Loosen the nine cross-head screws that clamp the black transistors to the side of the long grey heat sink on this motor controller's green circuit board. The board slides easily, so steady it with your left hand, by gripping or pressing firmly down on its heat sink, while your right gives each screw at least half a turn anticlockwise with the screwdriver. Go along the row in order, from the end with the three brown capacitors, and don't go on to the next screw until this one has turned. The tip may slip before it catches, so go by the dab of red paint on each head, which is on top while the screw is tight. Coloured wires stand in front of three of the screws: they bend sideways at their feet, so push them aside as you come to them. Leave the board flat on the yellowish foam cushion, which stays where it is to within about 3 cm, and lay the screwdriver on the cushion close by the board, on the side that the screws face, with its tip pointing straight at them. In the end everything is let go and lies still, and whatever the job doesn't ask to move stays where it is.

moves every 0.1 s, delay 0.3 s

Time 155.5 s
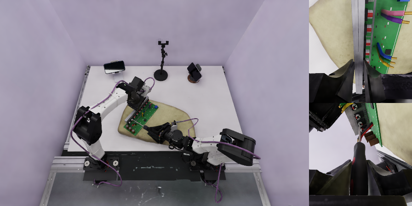C560 R490716328423527557500590457027 L470722370517596522578500437017

R489488509503500505490 L488539459477497510490
R500500500500500500490 L489539459477497510490
R500500500 L489539459477497510490
L488539458477497510490
L488540458477497510490
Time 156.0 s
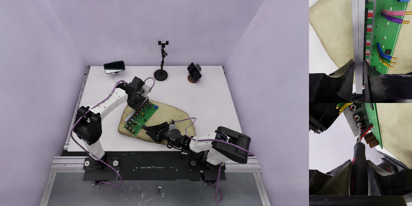C560 R488716329422527557500590457027 L470722370517596522578501437017

R501501502504499498490 L488540458477497510490
R501503504507499496490 L489539459477497510490
R500502503525493483490 L489539459477497510490
R502501503542488471490 L489539459477497510490
R502500502556484460490 L488540458477497510490
R501499502563482455490 L488540458477497510490
R500499503567480453490 L488540458477497510490
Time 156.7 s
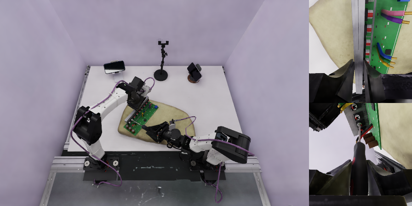C560 R489717329422527557510595470027 L470722370517596522578501437017

R499499504569480452490 L489539459477497510490
R498499505570480452490 L489539459477497510490
R497498505571480451490 L489539459477497510490
R497497505571480451490 L488540458477497510490
R498495504570479451490 L488540458477497510490
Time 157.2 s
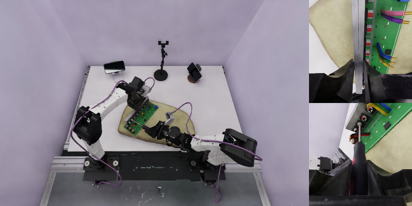C560 R490719330422527557556571543027 L470722370517596522578501437017

R499495504570479451490 L488540458477497510490
R498495503570479452490 L489539459477497510490
R496496504569478451490 L489539459477497510490
R495497505569479451490 L489539459477497510490
R495497504550484464490 L488540458477497510490
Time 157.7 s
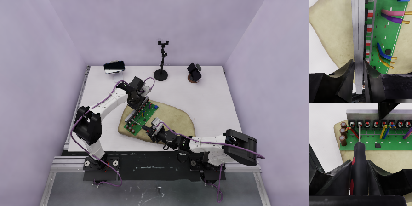C560 R491719331423527558555483582027 L470722370517596522578501437017

R495497503533490477490 L488540458477497510490
R495497503517494488490 L488540458477497510490
R495498502509497494490 L489539459477497510490
R500500500500500500490 L489539459477497510490
R500500500500500500490 L489539459477497510490
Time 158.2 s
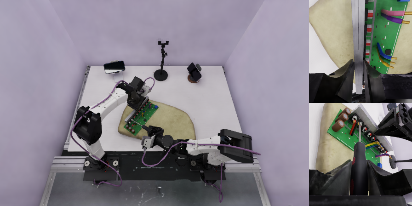C560 R491717333423527558522426563027 L470722370517596522578501437017

L488540458477497510490
L488540458477497510490
L488539458477497510490
L489539459477497510490
L489539459477497510490
L489539459477497510490
L488540458477497510490
L488540458477497510490
L488540458477497510490
L489539459477497510490
R502501498496501504490 L489539459477497510490
R505501497492503508490 L489539459477497510490
R505501497492503508490 L488540458477497510490
R507499496494502507490 L488540458477497510490
R508496496496501506490 L488539458477497510490
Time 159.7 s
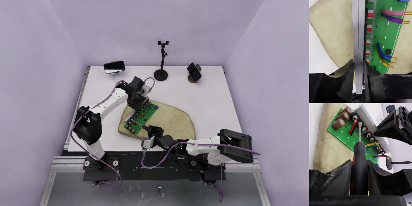C560 R491717333423527558522426563027 L470722370517596522578501437017

R508493496498501505490 L489539459477497510490
R508492496499501505490 L489539459477497510490
R506494496499500504490 L489539459477497510490
R507495495499500504490 L488540458477497510490
R508496495499500503490 L488540458477497510490
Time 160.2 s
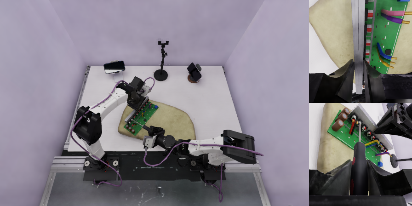C560 R493716332423525558527431567027 L470722370517596522578501437017

R508496494499501503490 L488540458477497510490
R508495493499501504490 L489539459477497510490
R508497494499501503490 L489539459477497510490
R510499495494502505490 L489539459477497510490
R512500496490504508490 L488539458477497510490
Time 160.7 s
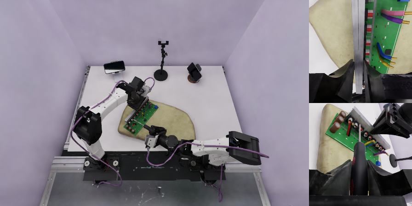C560 R494713330421522558530433567027 L470722370517596522578501437017

R512501495488505509490 L488540458477497510490
R510503496487505509490 L488540458477497510490
R507506498487505508490 L489539459477497510490
R506507502487505508490 L489539459477497510490
R507506506487505509490 L489539459477497510490
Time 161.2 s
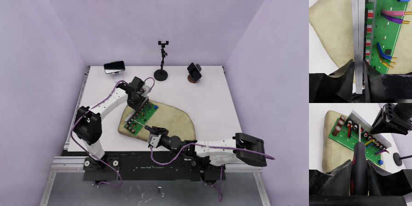C560 R496711329421521557537442573027 L470722370517596522578501437017

R507505508487504509490 L488540458477497510490
R507504509488504509490 L488540458477497510490
R506504507488503510490 L488540458477497510490
R504504505487502510490 L489539459477497510490
R504504506487502510490 L489539459477497510490
